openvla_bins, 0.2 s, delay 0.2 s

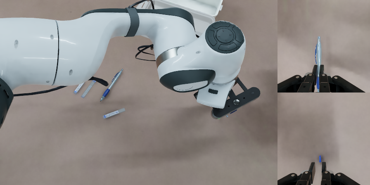R 525 -59 881, -2 44 90, -2 -90 44, 17. L 228 10 834, 20 32 93, -88 47 3, 8. Camera 799, 1 -43 -90

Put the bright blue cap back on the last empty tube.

128 128 129 128 128 128 49 128 129 131 128 128 128 16
